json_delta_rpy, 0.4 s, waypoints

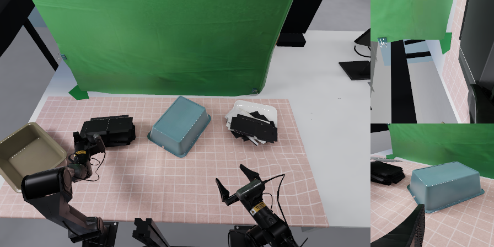R 174 -195 220, 85 50 -16, 51 -86 0, 100. L 380 427 125, 90 35 -27, -26 -7 -96, 0. Camera -101 -39 941, 56 1 -83, 2 -100 0

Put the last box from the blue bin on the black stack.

{"right": {"position": {"x": 0.6, "y": 0.2, "z": 0.0}, "rotation": {"roll": 0.0, "pitch": 0.1, "yaw": 0.1}}, "left": {"position": {"x": 3.7, "y": 3.9, "z": -0.2}, "rotation": {"roll": 0.8, "pitch": 0.0, "yaw": 0.1}}}
